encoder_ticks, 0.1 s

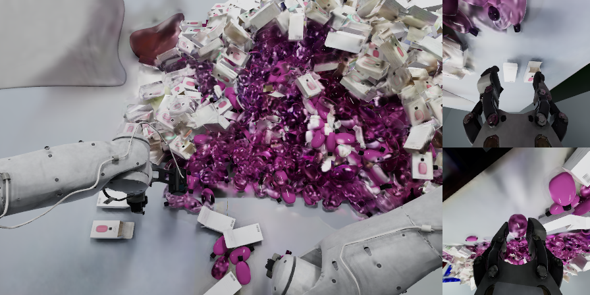R joints 17 -69 -54 -131 -56 -27 52, 200 -139 71, 9 -6 -99, 42 91 -1, 37. L joints -8 -52 31 -96 18 -23 -64, 380 239 98, -3 17 -98, -100 -9 1, 66. Camera 196 16 805, 43 0 -90, 0 -100 0
2245,1268,1437,555,1410,1736,2635,37,1954,1455,2406,956,2253,1785,1314,66

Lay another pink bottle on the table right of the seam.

2244,1394,1442,531,1484,1799,2668,30,1982,1349,2367,955,2192,1894,1261,67
